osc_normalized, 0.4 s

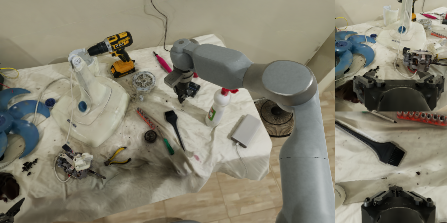R 608 -131 19, 0 0 -100, 81 59 0, 2. L 299 475 165, 75 -28 -60, -36 -93 -1, 102. Camera 95 33 846, 50 -10 -86, -19 -98 0

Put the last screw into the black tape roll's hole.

[0.000, -0.004, 0.183, 0.000, 0.000, 0.000, 0.98, 0.000, 0.000, 0.000, 0.000, 0.000, 0.000, -1.00]
